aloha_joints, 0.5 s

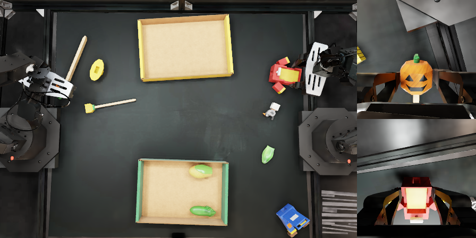R joints -69 -11 58 10 37 114, 201 -360 22, 3 13 -99, -98 18 -1, 50. L joints 58 -13 60 1 51 168, 150 370 25, -11 4 -99, 32 95 0, 42. Camera 1 3 847, 7 0 -100, 1 -100 0
[1.010, -0.235, 1.047, 0.019, 0.882, 2.924, 0.62, -1.205, -0.197, 1.015, 0.168, 0.653, 1.990, 0.74]

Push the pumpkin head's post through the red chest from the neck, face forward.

[0.998, -0.361, 0.981, 0.017, 1.071, 2.916, 0.41, -1.205, -0.197, 1.015, 0.168, 0.653, 1.987, 0.57]
